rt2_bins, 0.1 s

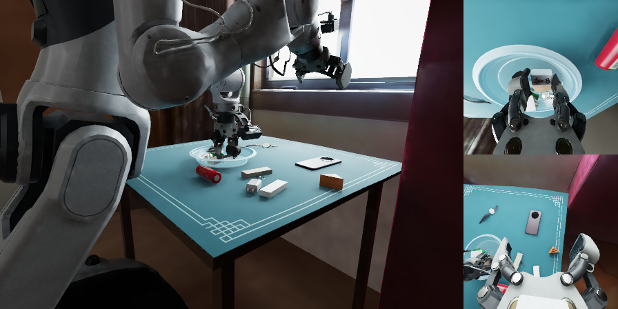R 456 -248 266, 80 12 -58, 14 -99 -2, 121. L 317 6 32, 0 0 -100, -100 -1 0, 40. Camera -192 -656 259, 61 75 -25, 78 -63 0

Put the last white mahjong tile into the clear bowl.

0 128 128 128 128 128 128 0 128 128 128 128 128 127 147
